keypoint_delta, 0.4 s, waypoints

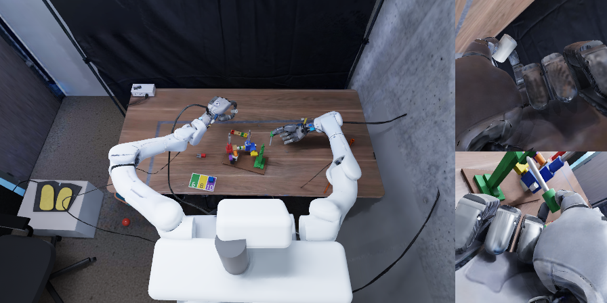R 207 1152 734, -96 -5 -29, 7 -99 -7, 14, tips -48 -154 236, -46 -175 236, -25 -147 137, -3 -149 133, 15 -155 126. L 9 1064 816, 38 83 41, 14 -49 86, 17, tips -68 153 225, -69 180 226, -35 153 129, -16 156 127, 5 164 120. Camera 1321, -2 88 48, 100 2 0

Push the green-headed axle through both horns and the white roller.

R470515493499459513500487517 L536475484516497486515484519t500500500i500500500r500500500
